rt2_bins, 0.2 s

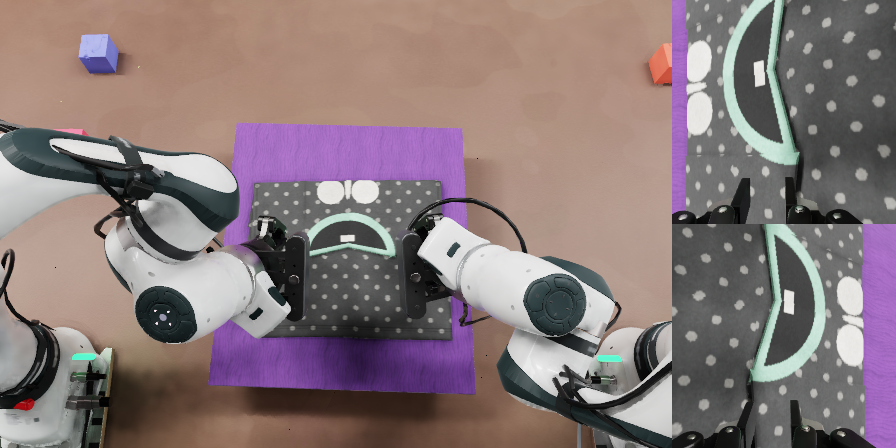R 181 -114 153, 44 33 -83, 86 9 50, 29. L 180 101 150, 47 -28 -84, -86 5 -50, 28. Camera -96 7 1032, 34 1 -94, 0 -100 -1

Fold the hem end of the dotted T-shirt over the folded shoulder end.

0 128 128 127 127 129 128 172 128 127 128 128 128 128 173
